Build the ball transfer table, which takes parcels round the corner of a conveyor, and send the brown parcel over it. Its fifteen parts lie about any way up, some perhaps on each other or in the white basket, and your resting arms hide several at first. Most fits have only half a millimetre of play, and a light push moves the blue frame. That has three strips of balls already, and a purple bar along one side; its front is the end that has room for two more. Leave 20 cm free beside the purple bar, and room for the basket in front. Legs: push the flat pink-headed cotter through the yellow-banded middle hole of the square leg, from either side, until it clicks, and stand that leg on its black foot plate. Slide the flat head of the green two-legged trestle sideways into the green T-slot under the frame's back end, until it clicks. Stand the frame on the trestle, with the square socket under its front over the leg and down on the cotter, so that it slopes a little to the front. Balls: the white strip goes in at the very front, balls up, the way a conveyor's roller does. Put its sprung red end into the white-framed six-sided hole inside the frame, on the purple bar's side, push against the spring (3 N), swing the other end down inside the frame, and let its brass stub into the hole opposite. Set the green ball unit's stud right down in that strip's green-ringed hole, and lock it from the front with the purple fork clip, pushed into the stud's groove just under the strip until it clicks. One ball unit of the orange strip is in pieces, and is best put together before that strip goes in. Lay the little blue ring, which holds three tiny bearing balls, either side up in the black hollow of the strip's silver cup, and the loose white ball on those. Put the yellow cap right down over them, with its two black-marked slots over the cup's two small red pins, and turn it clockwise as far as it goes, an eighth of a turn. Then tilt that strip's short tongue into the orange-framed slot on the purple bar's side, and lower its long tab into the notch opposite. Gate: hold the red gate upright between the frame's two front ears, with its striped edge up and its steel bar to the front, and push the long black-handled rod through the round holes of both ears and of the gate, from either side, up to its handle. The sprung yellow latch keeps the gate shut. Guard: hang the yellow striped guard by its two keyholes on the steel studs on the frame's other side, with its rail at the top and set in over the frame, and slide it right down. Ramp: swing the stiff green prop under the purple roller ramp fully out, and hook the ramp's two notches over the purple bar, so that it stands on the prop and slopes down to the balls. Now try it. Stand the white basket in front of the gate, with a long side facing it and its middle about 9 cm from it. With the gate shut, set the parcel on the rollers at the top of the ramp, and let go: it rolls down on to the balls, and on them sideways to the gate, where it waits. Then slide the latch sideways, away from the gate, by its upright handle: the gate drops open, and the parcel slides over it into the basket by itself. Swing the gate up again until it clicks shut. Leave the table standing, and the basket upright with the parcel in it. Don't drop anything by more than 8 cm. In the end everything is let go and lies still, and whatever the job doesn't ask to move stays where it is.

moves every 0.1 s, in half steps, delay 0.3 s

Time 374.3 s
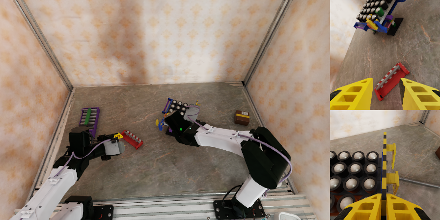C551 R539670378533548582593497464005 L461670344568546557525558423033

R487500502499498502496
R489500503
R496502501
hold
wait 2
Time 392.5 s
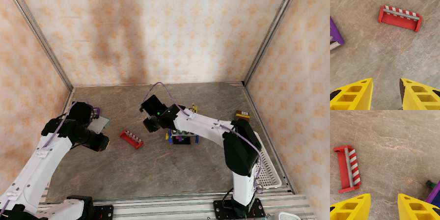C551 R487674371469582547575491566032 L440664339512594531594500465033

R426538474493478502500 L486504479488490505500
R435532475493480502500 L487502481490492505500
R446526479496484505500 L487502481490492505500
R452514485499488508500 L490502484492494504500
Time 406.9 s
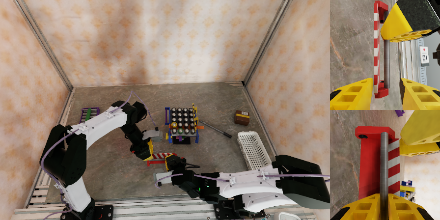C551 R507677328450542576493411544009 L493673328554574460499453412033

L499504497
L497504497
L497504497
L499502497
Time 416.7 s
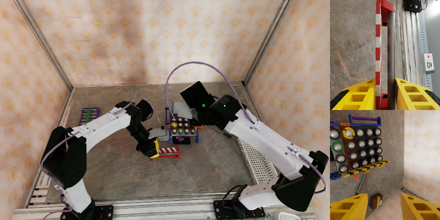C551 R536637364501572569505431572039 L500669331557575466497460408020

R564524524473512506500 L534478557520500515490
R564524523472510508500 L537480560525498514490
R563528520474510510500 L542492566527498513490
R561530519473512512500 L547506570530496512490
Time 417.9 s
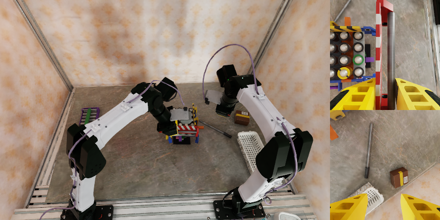C551 R574654379517592536538461584039 L519656349550586494496496400020

R536552493478506516500 L519526540511494499490
R526560490478504516500 L518526537511496499490
R523566486480504517500 L517522533509496499490
R528578484477506518500 L511514525507498498490
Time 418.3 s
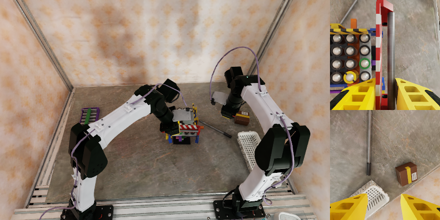C551 R582661380516595526547469583039 L521658352550586499497500400020

R524562491482504515500 L508506515
R518562491486504517500 L504500508
R510568488486502519500
R512578483484504518500
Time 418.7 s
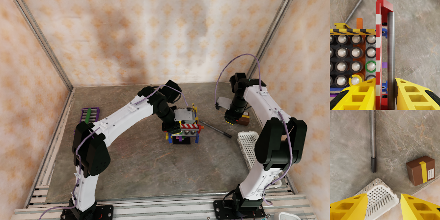C551 R588671378514598515553480582039 L522661355550586502499503400020

R511566487486502517500
R502556486489500515500
R495546488493498515500
R494544487491496514500
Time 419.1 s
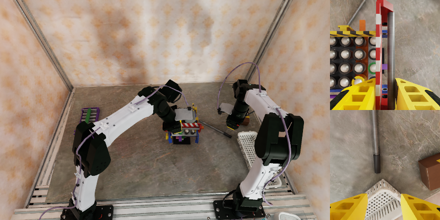C551 R592681375511599507558488581039 L523661356551586504499505400020

R494542486491496514500
R494536487492496512500
R494530487494498513500
R493526489494498513500
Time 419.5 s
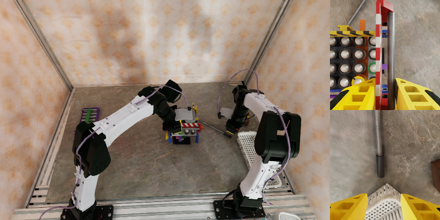C551 R593688374509600504559492580039 L523661356551586503499505400020

R493526489494498513500
R494526487492498512500
R494528487492498512500
R493522489492498512500
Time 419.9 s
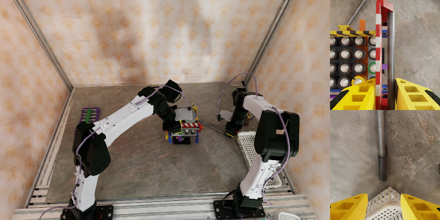C551 R593692373509600502559493580039 L523661356551586503499505400020

R493516489494498511500
R492510491494498511500
R492508491496498511500
R492506491496496511500
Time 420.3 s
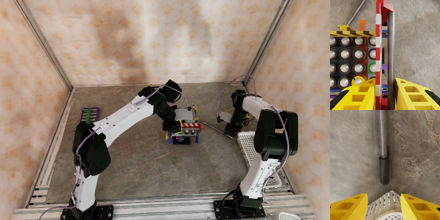C551 R593694372508600500560495580039 L523661356551586503499505400020

R492506491494496511500
R492506491495498509500
R494504492496498507500
R494502492496498505500
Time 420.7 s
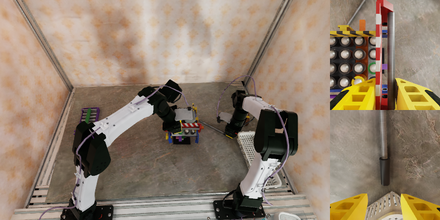C551 R593695372507600500560495580039 L523661356551586503499505400020

R498502493
R498502493
R500502494
R500500494
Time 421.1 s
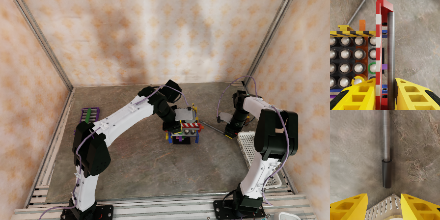C551 R593695372504600500559498581039 L523661356551586503499505400020

R500500494
R501500496
hold
hold
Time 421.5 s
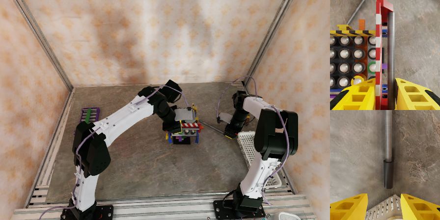C551 R592696371503600499559499581039 L523661356551586503499504400020

hold
R505512506500498500500
R506522508
R507530511501496503500
R507528517506496502500
R504518520508496501500
R503514524510496501500
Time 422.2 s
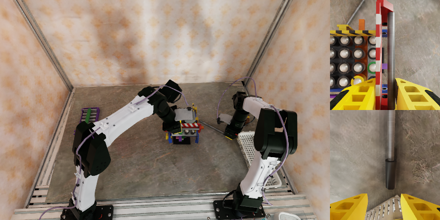C551 R593698370503600496558501581039 L523661356551586503499504400020

R502514521510498501500
R500518519508498501500
R501522517508500501500
R500520519508500501500
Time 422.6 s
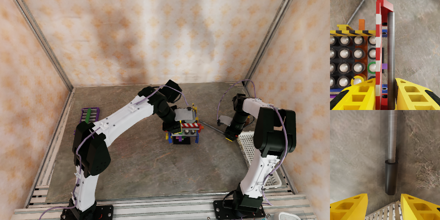C551 R594701370502600496557502582039 L523661356551586503499504400020

R500514519508500501500
R500506521508500501500
R500502521508500501500
R500502519508500501500
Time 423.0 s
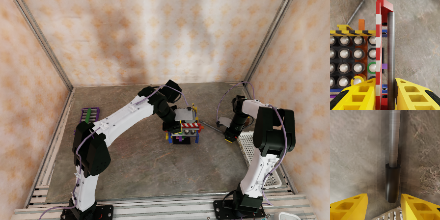C551 R594703370502600495557503582039 L523661356551586503499504400020

R500502519509500499500
R500500519509500499500
R501500517508500501500
R499500510
R498500506
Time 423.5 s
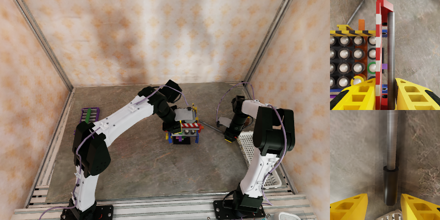C551 R594704371502600496557502582039 L523661356551586503499504400020

hold
hold
R501506498
R501512498
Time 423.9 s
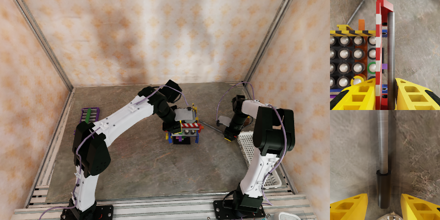C551 R594704373502600499557500582039 L523661356551586503499504400020

R501514498
R500512500
R500508500
R502504501
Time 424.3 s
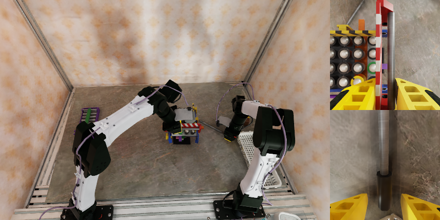C551 R594705372502600499557500582039 L523661356551586503499504400020

hold
R501502498498500499462
R501502498498500499462
R500486500498500499484
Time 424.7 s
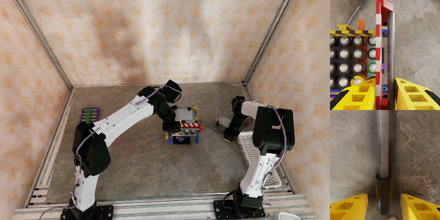C551 R594706373502600500557499582039 L523661356551586503499504400020

R501472498498500499486
R501442498498500499486
R501412498498500499486
R501416503
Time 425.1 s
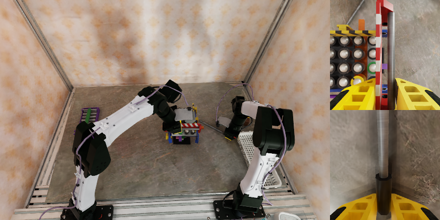C551 R594706373502600500557499582015 L523661356551586503499504400020

R501430503
R501446498
R501452498
R501452504507500498490
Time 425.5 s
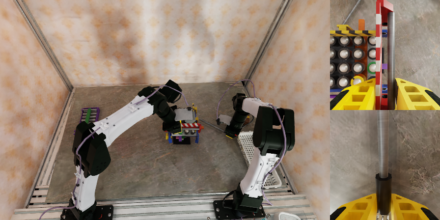C551 R594701373501600497557502582015 L523661356551586503499504400020

R501458509509500499490
R502472507507500498490
R501490503
hold
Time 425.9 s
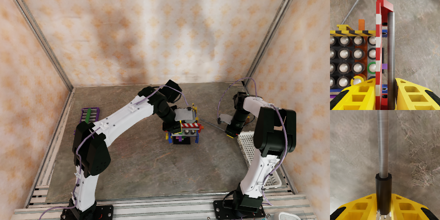C551 R593697372501600497557502582015 L523661356551586503499504400020

R500504500
R501504503
R501504503
R501504503
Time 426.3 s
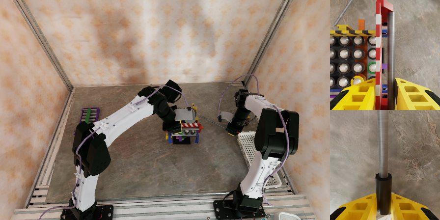C551 R594694372502600499557500582015 L523661356551586503499504400020

R501504503
R501504503
R501504503
R501504503
R501504503
R506474502510494501490 L499514504
R510444501518488504490 L498530506
R515420500526486504490 L499540508
R516402495536480505490 L505522512
R511400487540476506490 L509502518506500494490
R500438481527478509490 L511490518507500492490
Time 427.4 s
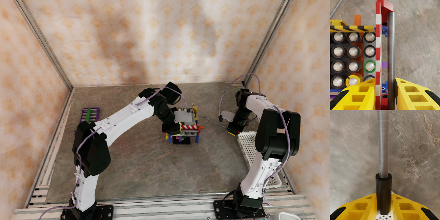C551 R595691373502600502555497583015 L522665355549587501499502400020

R496458480527476507490 L509490518506500494490
R496470480530472505490 L508492515506500494490
R499470477537470501490 L507492517506500494490
R504458487549468499490 L506492514506500495490
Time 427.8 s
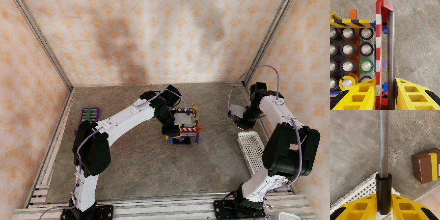C551 R599675372502598521548481585015 L522668354548588500499501400020

R504464495552468494490 L503494509
R502476501554466490490 L503496505
R501490503553466485490 L503496503
R503496505554466483490 L501498503
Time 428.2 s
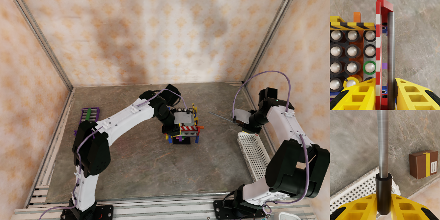C551 R600671365500594534539469587015 L522667356550587502499502400020

R502502507553466479490 L502498501
R501508509554466475490
R496516511552470477490
R493518515547474479490
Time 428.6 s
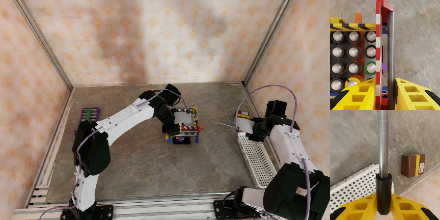C551 R602672360500586551525450583015 L522667356550586502499503400020

R494512519542478482490
R495502522536482484490
R494496525531486487490
R490494524528490492490
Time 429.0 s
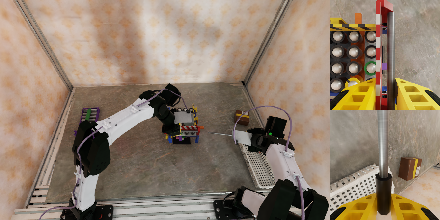C551 R601679356501577563510437577015 L522667356550586502499503400020

R488494524523492495490
R488496519520494498490
R486498519518494497490
R482502517517494499490
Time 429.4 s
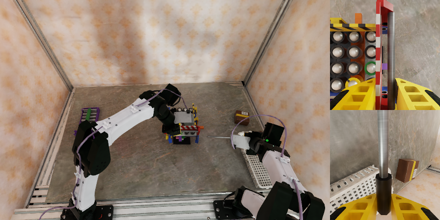C551 R602682357502572569504431572015 L522667356550586502499503400020

R482502515515494499490
R489496515515496500490
R493492515513498500490
R494492513513498500490
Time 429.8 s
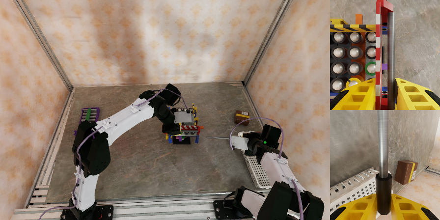C551 R600684357502571571501429571015 L523667356551586502499504400020

R492494512512498502490
R492494512512498502490
R493492510510498501490
R494490511508498501490
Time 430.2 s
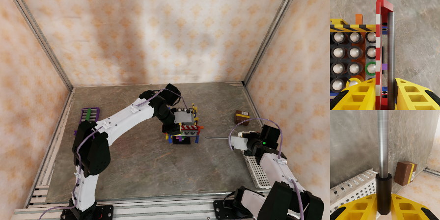C551 R600684358502570572501428570015 L523667356551586502499504400020

R497490510508498501490
R496492505
R497496501
hold
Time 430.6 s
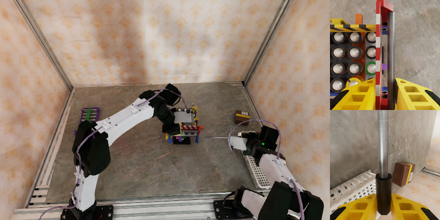C551 R600683359502567574500426567015 L523667356551586502499504400020

hold
hold
hold
hold
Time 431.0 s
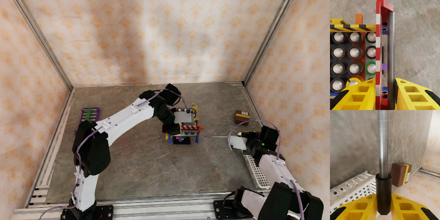C551 R599683359501566575500425566015 L523667356551586502499504400020

L499506502
L501512503
L501514503
L502512501
L500510500
L498510499
L498512499
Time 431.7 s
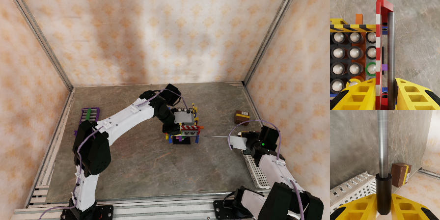C551 R599683359501566575500425566015 L523667357551586503499504400020

L498512499
L497512497
L497512497
L495510496
L496504499
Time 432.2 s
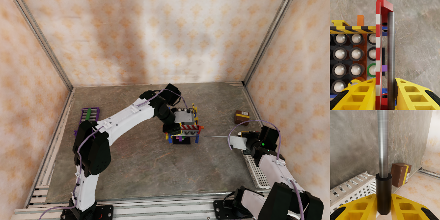C551 R599683359501566575500425566015 L523667357551586503499505400020

L498502499
L499502497
L498508499
L498514499
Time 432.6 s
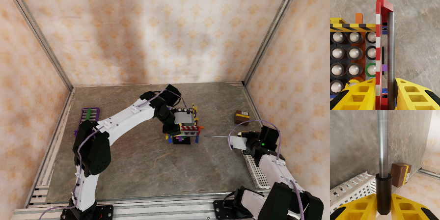C551 R599683359501566575500425566015 L523668357551586503499504400020

L500510500
hold
hold
hold
L499496502
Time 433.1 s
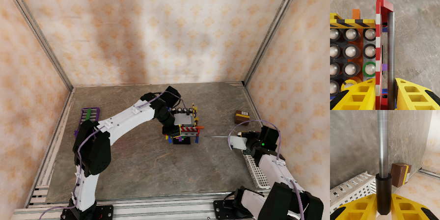C551 R599683359501566575500425566015 L523670357550586502499503400020

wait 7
L498500499
L498504499500498500490
L498504499
L498504499
hold
hold
L496500501
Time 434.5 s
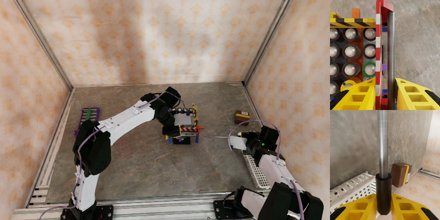C551 R599683359501566575500425566015 L523671357550586502499503400020

L494502500
L494500500
L494498500
L494494500
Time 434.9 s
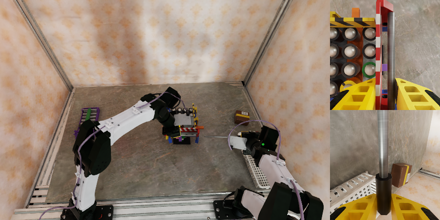C551 R599683359501566575500425566015 L523672357550587502499503400020

L494494498
L494494500
L494494498
L494494498
L496492499
L496490499
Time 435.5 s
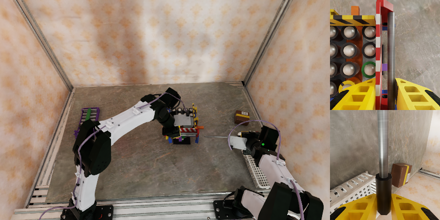C551 R599683359501566575500425566015 L522673357550587502499503400020

L496488499
L496488499
L496490499
L496490499
L497494497
L499498497
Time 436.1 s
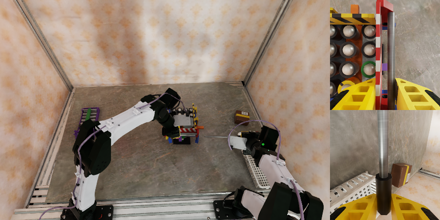C551 R599683359501566575500425566015 L522673357550587502499503400020

hold
hold
hold
hold
